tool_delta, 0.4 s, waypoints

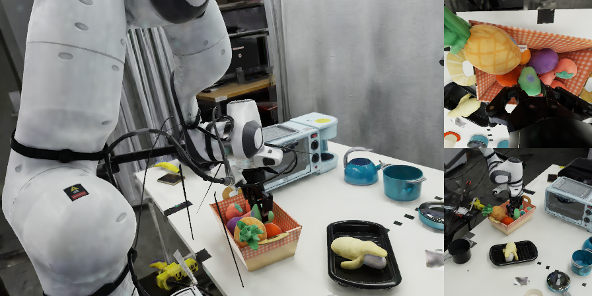R 21 503 782, 0 100 0, -45 0 89, 51. Camera 589, -6 33 94, 98 18 0

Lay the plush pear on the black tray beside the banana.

R499491421499502503459
